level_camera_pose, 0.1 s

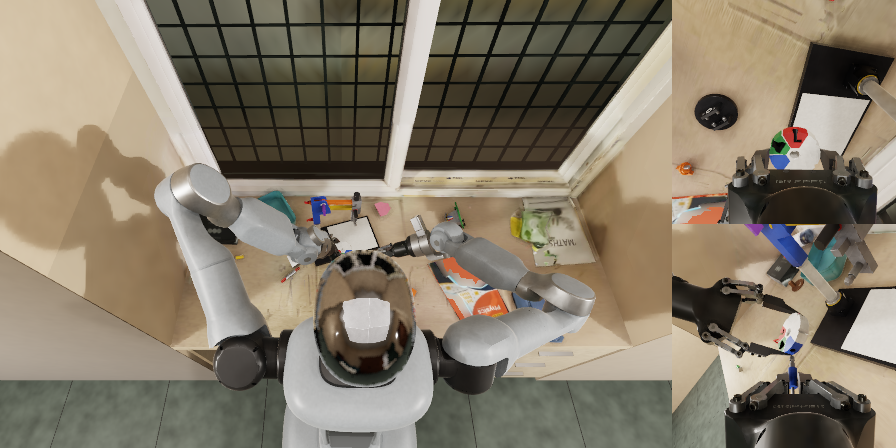R 64 1163 542, -86 51 0, 40 67 63, 11. L 2 1164 576, 37 86 36, -47 -17 87, 60. Camera 1309, -2 86 50, 100 2 0
R516791386414551500540567563011 L500791394537586536453483587060

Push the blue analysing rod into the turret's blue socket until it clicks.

R515791386413550500539567563000 L500791394537586536454483587018
